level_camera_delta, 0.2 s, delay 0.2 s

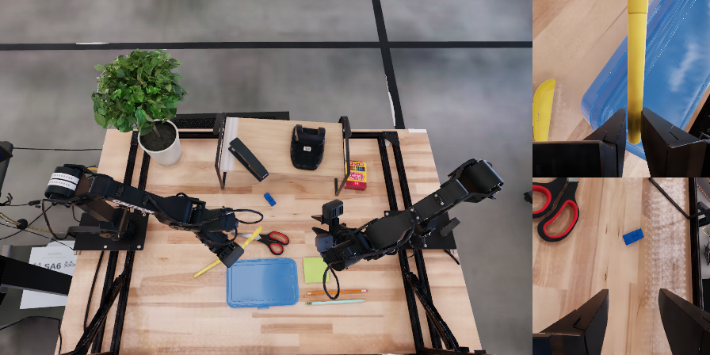R 155 921 282, -57 63 53, -8 -68 73, 32. L -90 958 190, 47 81 -36, 57 -59 -57, 8. Camera 1051, 1 91 42, 100 -1 0

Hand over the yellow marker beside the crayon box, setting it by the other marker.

R520500517486515503500 L476509501510504509492
